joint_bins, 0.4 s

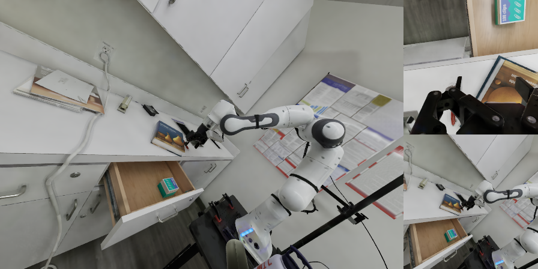R joints -6 11 25 -127 -9 138 33, 524 177 71, 3 0 -100, 16 99 0, 88. Camera 156 789 374, 49 -83 -26, -59 -54 61

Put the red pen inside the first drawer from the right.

122 140 121 147 126 121 119 255
